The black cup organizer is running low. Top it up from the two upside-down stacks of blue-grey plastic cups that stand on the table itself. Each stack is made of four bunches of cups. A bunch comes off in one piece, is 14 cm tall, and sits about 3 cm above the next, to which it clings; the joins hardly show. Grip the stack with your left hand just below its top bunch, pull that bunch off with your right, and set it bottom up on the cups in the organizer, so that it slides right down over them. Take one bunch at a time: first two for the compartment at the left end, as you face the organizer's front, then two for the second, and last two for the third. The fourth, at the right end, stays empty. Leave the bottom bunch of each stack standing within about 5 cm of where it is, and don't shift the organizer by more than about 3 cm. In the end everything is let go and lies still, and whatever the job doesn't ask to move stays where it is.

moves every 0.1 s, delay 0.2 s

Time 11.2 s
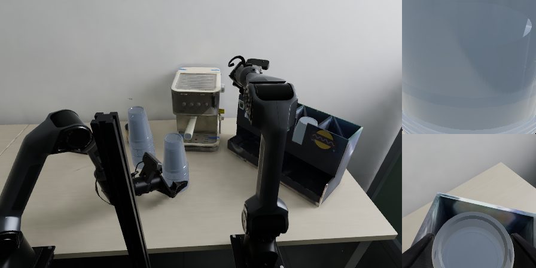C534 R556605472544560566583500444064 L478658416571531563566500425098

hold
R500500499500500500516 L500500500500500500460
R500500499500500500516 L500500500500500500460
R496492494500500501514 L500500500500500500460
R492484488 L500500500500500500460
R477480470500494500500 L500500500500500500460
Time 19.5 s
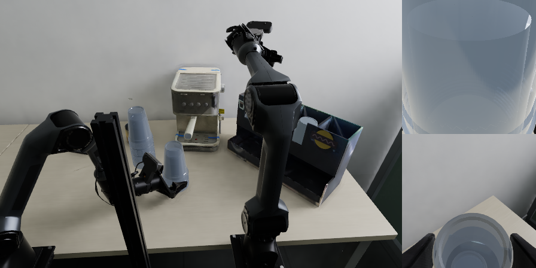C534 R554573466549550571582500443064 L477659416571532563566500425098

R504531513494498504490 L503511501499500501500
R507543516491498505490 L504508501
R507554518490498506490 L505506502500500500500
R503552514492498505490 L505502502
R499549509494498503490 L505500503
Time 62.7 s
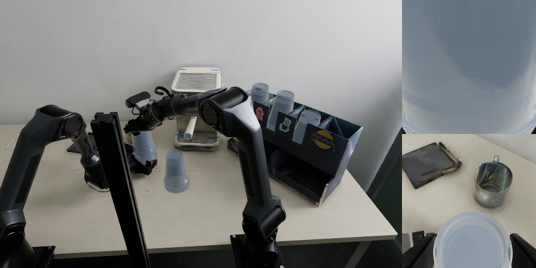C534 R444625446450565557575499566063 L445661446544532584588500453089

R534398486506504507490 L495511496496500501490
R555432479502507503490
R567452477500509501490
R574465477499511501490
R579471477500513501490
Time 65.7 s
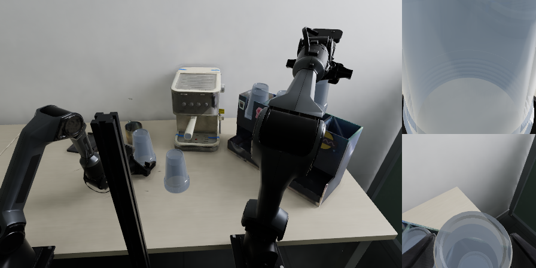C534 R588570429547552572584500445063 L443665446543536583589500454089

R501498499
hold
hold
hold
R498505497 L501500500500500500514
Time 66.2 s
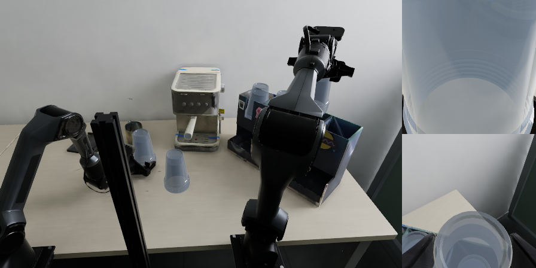C534 R588569429547551572584501445063 L443665446543536583589500454088

R496510494 L501500500500500500511
R496515494 L499498496500500500510
R497516495 L497495493
R497516496 L493490487501500500500
R498516496 L490485482
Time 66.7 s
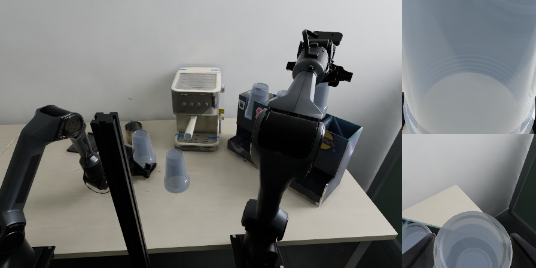C534 R587573428546552571584500445063 L442666444543538582589500454098

R503518502499501500490 L488482478502500499500
R507520508496501502490 L487479478502500499500
R512528513494501504490 L487479479
R514536516492500505490 L487479479
R511539513493500505490 L490482484503500499500
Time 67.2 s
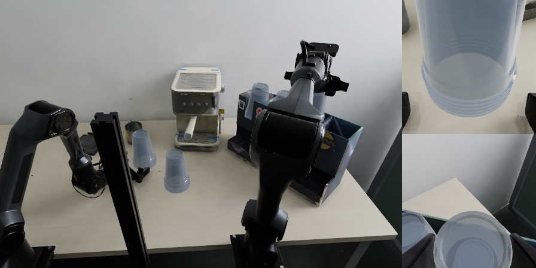C534 R588581428546555570583500445063 L437663435542542581589500454098

R506538509496500503490 L493484489503500499500
R503532505498500501490 L497487497503500499500
R500529502498500501490 L500490501504500499500
R500522501 L501491503504500498500
R500518500499500501490 L501492503504500499500
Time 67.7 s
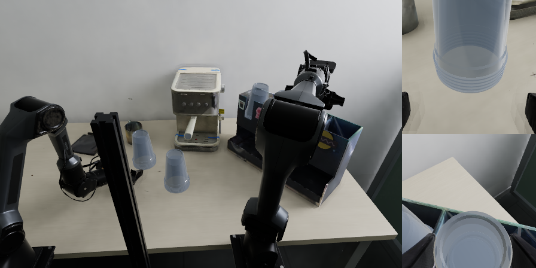C534 R591596432542564564583500445063 L433659428542543580589500454098

R500511500 L502493503503500499500
R500507500 L501493503503500499500
R500505500 L502494503503500499500
R500504500 L502494502
R499504500 L501496501
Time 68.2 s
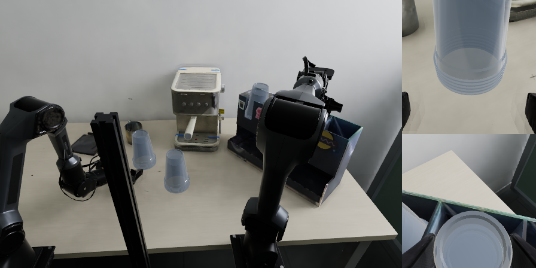C534 R591600432542565563583500445063 L433659428542542581589500454098

R499504500 L500498501
R499504500
R499502500
hold
hold
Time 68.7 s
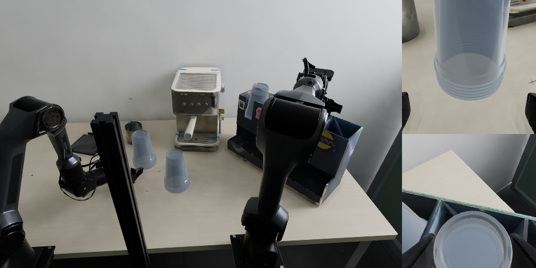C534 R591601432542565564583501445063 L433657429542540581589500454098

hold
R500500500500500499518
R500500500500500499518
R498495497500500500515
R496489494
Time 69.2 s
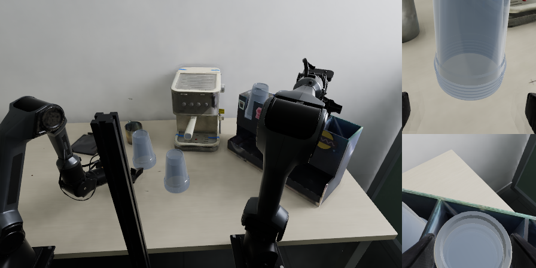C534 R591601432542565564583501445071 L433657429542540581589500454098

R490478486
R485466479
R479461470
R474462463500499500500
R473469460
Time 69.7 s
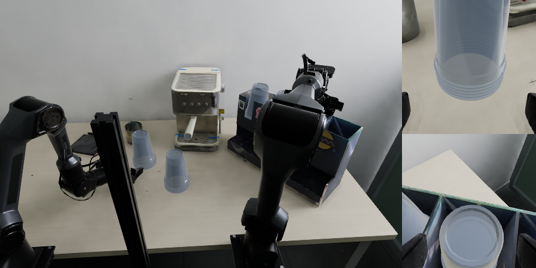C534 R589595428542565563583500444079 L434657429542540581589500454098

R473474461
R478480469
R483485476
R491491485
R496494491
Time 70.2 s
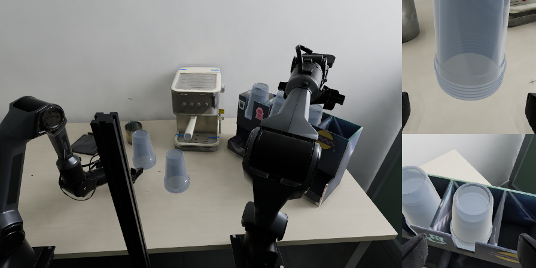C534 R579585414541565564584501445079 L434657429542540581589500454098

R498495495
R499495497
R499495497
R499495497
R499497498
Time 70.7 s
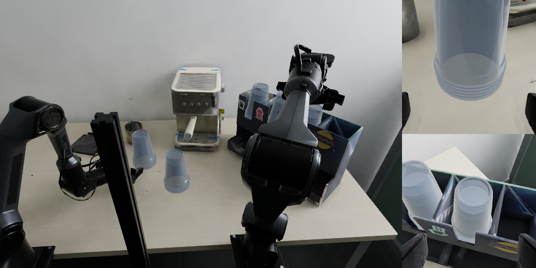C534 R578584412541566563584500445079 L434657429542540581589500454098

hold
hold
hold
hold
hold
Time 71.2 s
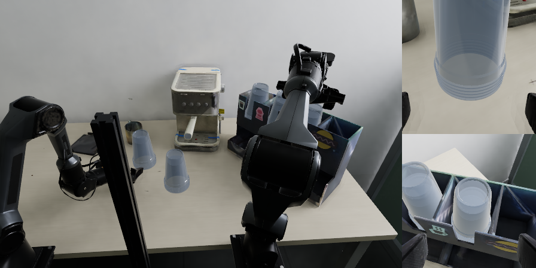C534 R577583411542565563583500445079 L433657429542540581589500454098

hold
hold
hold
hold
hold
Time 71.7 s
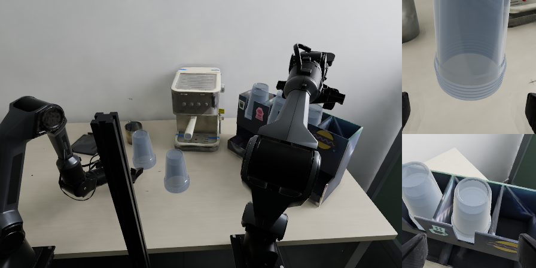C534 R577583411542565563583500445079 L433657429542540581589500454098

hold
hold
hold
hold
hold
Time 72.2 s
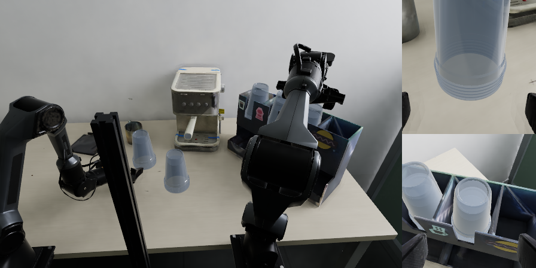C534 R577583411542565563583500445079 L433657429542540581589500454098

done
